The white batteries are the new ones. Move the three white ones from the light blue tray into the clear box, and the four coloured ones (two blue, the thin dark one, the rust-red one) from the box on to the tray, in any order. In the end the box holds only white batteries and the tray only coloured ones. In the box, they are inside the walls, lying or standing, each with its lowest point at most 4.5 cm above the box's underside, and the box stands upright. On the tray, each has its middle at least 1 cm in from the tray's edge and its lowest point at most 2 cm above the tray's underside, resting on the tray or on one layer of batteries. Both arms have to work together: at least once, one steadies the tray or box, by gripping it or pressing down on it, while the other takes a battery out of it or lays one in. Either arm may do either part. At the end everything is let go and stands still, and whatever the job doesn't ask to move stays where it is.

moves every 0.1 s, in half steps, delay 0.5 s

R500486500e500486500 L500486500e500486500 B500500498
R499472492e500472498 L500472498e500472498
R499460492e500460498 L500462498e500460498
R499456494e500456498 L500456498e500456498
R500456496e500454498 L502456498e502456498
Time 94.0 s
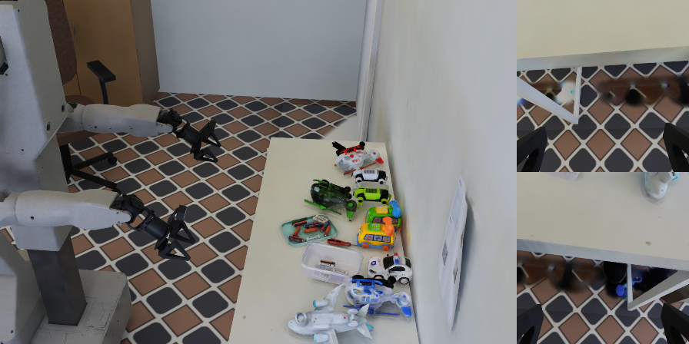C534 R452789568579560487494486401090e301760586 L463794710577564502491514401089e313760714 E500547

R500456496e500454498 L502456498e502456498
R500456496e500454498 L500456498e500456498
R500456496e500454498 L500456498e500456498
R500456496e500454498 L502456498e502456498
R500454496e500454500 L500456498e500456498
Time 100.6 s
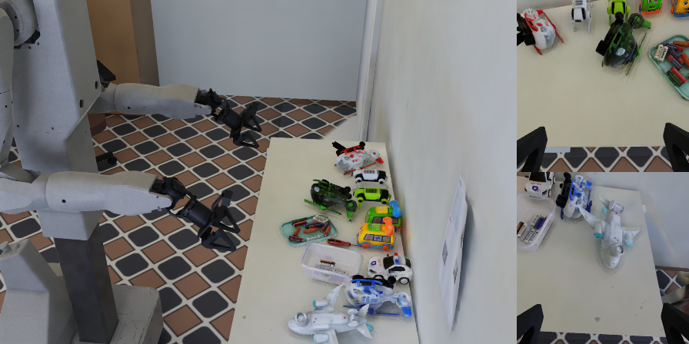C534 R488756542579560485491486401090e338728564 L502762683577564500488514402089e352728692 E500547

B518490499
B518490499
B518490498
B518491498
B518491498
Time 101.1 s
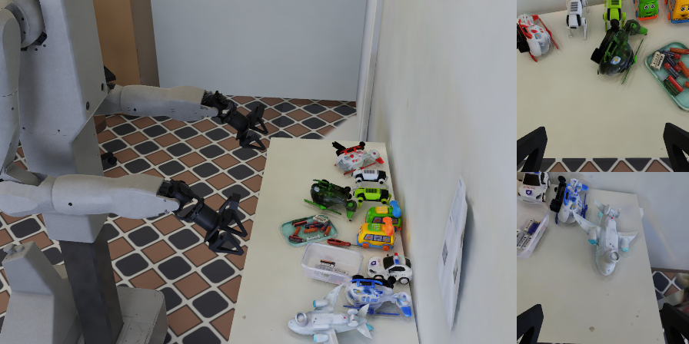C534 R493756538579560485491486401090e343728561 L508762680577564500488514402089e358728689 E500547

B518491498
B518491499
B518491499
B518491499
B518491498
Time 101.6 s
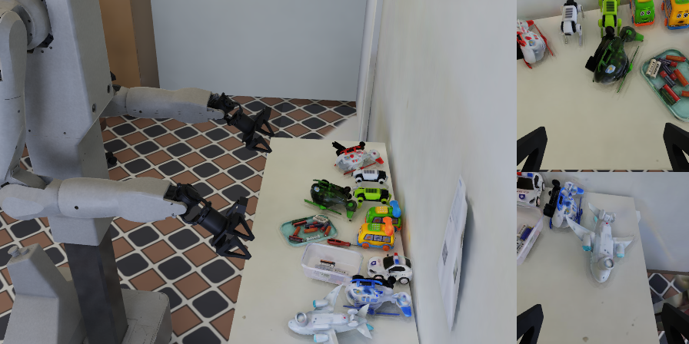C534 R498756534579560484491486401090e348728557 L513762676577564500487514402089e363728686 E500547

B519491498
B519491498
B519491498
B518490499
B518490499
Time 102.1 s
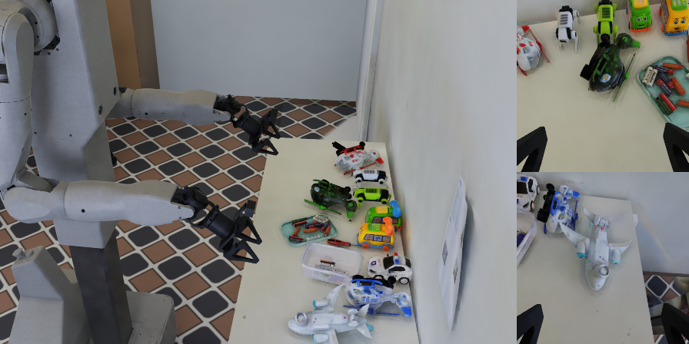C534 R503756531579560484491486401090e353728554 L519762672577564499487514402089e369728682 E500547

B518490498
B518491498
B518491498
B518491498
B518491499
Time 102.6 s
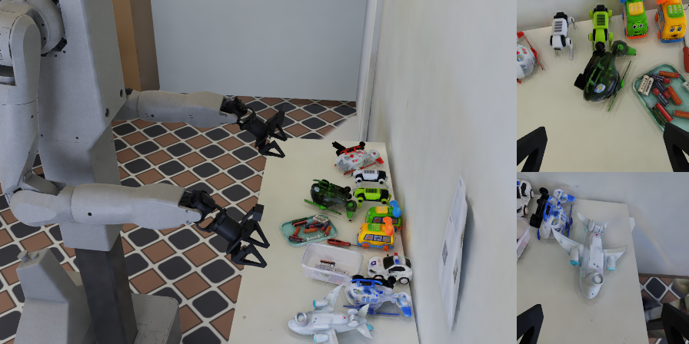C534 R508756527579560484490486401090e358728551 L524762668577564499487514402089e374728679 E500547

B518491499
B518491498
B518491498
B518491498
B519491499
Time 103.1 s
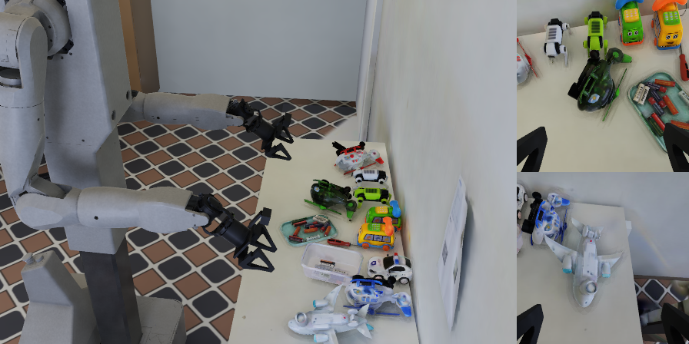C534 R513756523579560484490486401090e363728548 L530762664577564499486514402089e380728676 E500547

B519491499
B519490498
B518490498
B518490498
B518491498
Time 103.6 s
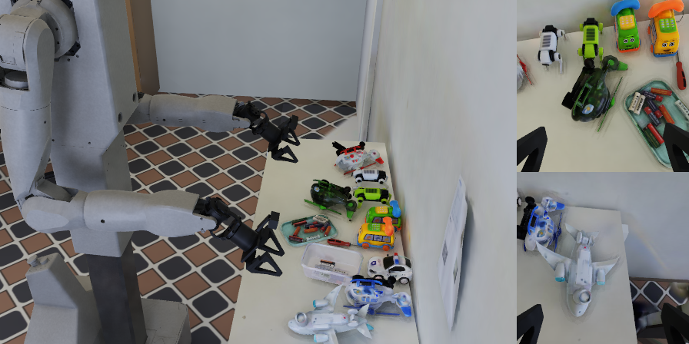C534 R518756519579560483489486402090e368728544 L535762660577564498486514402089e385728672 E500547

B518491499
B518491499
B518491498
B518491498
B518491498
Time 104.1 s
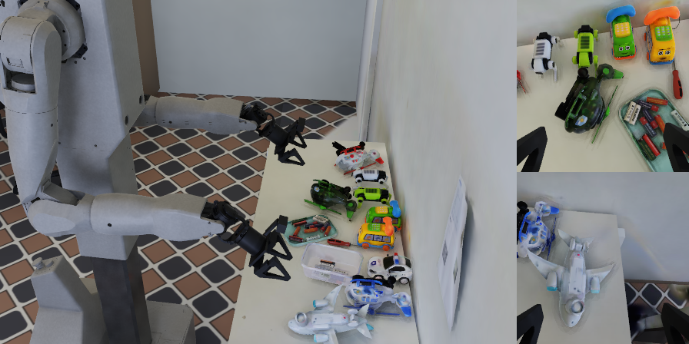C534 R523756515578560483489486402090e373728541 L541762656577564498486514402089e391728669 E500547

B518491498
B519491499
B519491499
B519491498
B518490498
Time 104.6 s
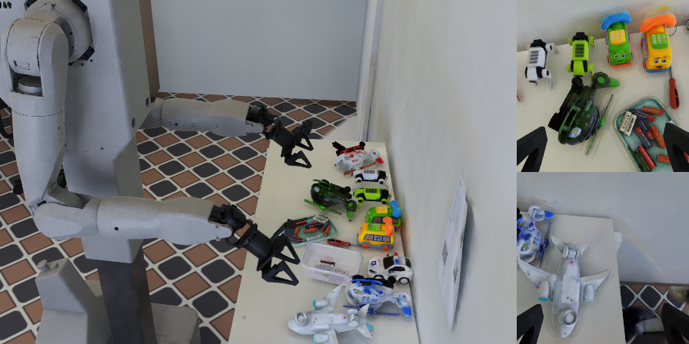C534 R528756511578560483489486402090e378728538 L546762652577564498485514402089e396728665 E500547

B518490498
B518490498
B518491499
B518491499
B518491499
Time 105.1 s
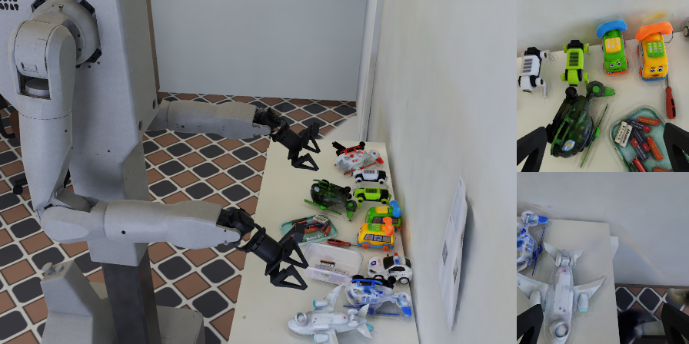C534 R533756508578560482488486402090e383728534 L552762648577564498485514402089e402728662 E500547

B518491498
B518491498
B518491498
B518491498
B519491499
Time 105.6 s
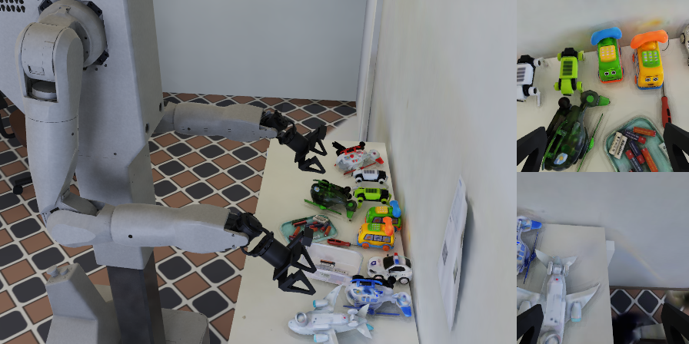C534 R538756504578560482488486402090e388728531 L557762644577564497485514402089e407728659 E500547

B519491499
B519491499
B518491498
B518490498
B513493499
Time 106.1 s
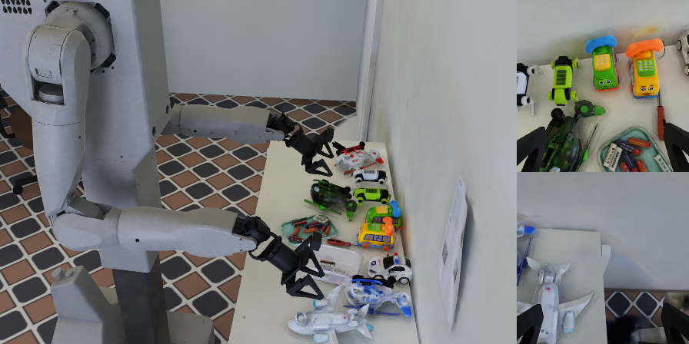C534 R542756500578560482488486402090e393728528 L562762640577564497484514402089e412728655 E500547

B509495499
B505497499
hold
hold
hold
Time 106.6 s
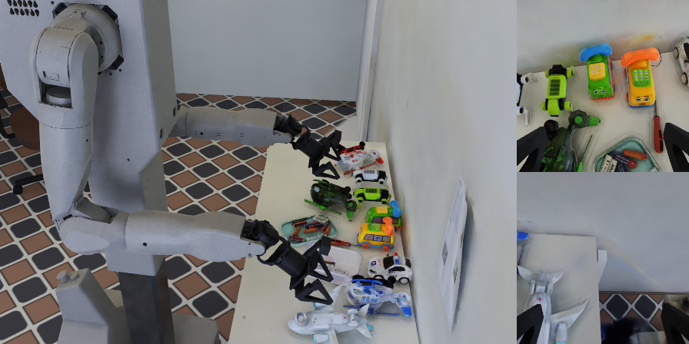C534 R547756496578560482487486402090e397728524 L567762637577564497484514402089e417728652 E500547

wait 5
L495508481499502504460
L489518459500504510460
L482534426499506516468
L478542404497506521489
L477544394496506523500
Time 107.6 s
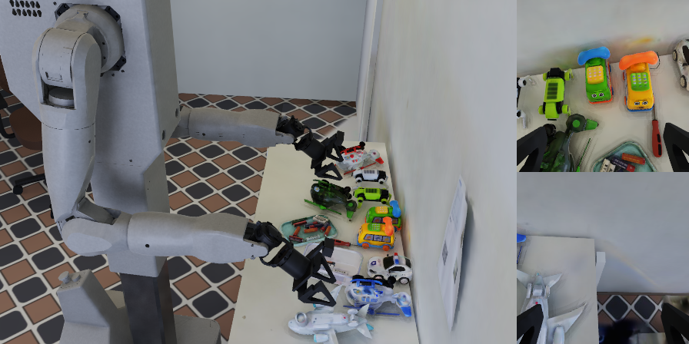C534 R548756495578560482487486402090e399728523 L569762635577564497484514402089e419728650 E500547

L477544394496506523500
L477544394498506523500
L477544394498508523500
L477548396496508523500
L480552402496508523500
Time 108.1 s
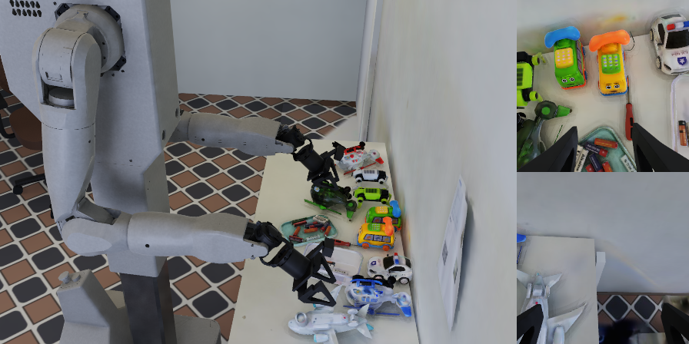C534 R548756495578560482487486402090e399728523 L564770621567573493478510403042e420728645 E500547

L484560426499504518500e539484494
L487562447500502512500e538488508
L499554484
L509550517
L504528510
